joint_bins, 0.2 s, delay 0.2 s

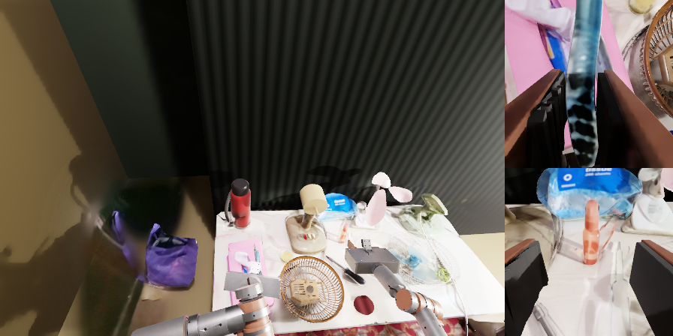R joints -108 84 107 -91 34 16 -23, 640 -422 131, 88 1 -48, 1 -100 0, 48. L joints -97 -115 154 -74 29 87 -68, 482 -30 181, 46 -8 -89, -15 -99 1, 15. Torso joints 426. Base. Camera 149 -1 939, 75 -2 -66, -1 -100 2

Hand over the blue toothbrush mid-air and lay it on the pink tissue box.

137 123 121 144 130 121 129 170 124 130 132 135 122 136 103 0 128 128 128 128
